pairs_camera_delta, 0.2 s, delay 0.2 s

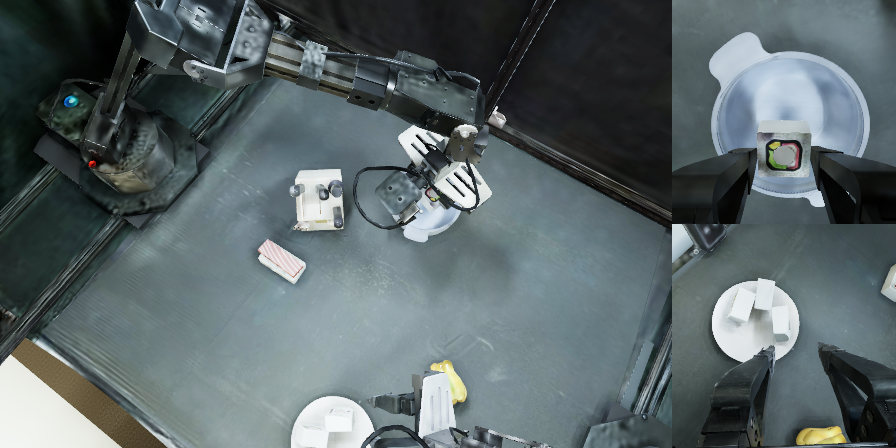R 50 260 567, -68 9 72, 0 -99 13, 40. L 161 -50 704, 1 36 93, -62 -73 28, 37. Camera 706, 0 -35 -94

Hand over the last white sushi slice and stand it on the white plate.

R: position x=+33 y=-41 z=-6 rotation rx=-0.3 ry=-10.7 rz=+16.4 grip=+16 | L: position x=-12 y=+3 z=-109 rotation rx=-3.5 ry=+8.8 rz=-7.2 grip=-12
